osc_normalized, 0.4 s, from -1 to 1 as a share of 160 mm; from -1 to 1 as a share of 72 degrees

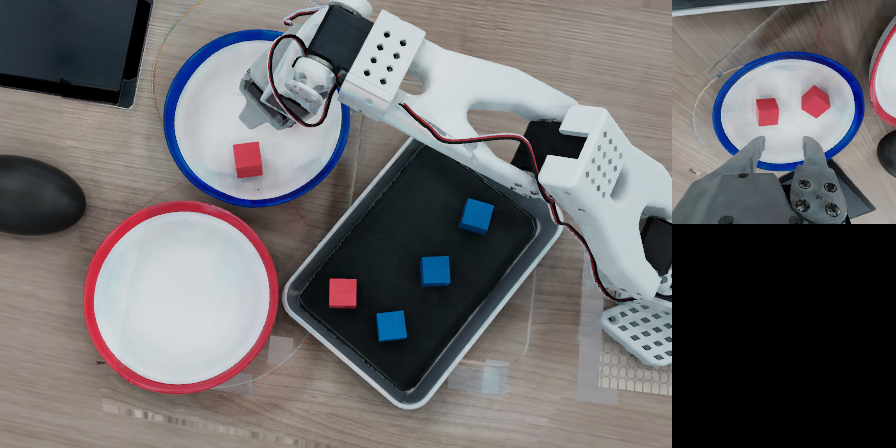R 299 -76 67, 28 -9 -96, 55 83 9, 28. Camera 211 122 666, 4 -19 -98, -98 -19 0

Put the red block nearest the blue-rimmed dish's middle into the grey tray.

[0.001, -0.006, -0.067, 0.008, 0.025, -0.016, 0.52]
